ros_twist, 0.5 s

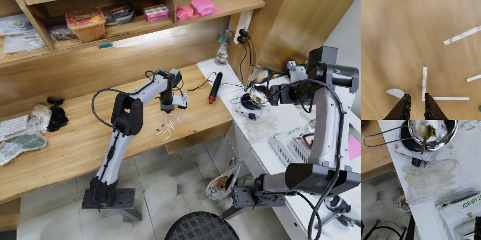R 276 -361 308, 45 -1 -89, -1 -100 1, 94. L 427 73 31, 3 0 -100, -100 -1 -3, 15. Camera -162 17 857, 54 -1 -84, -1 -100 0

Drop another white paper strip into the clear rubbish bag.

right_twist: {linear: {x: 0.000, y: 0.000, z: 0.000}, angular: {x: 0.00, y: 0.00, z: 0.00}}
right_gripper: {position: 0.094}
left_twist: {linear: {x: -0.004, y: 0.003, z: -0.022}, angular: {x: 0.02, y: 0.03, z: 0.00}}
left_gripper: {position: 0.015}
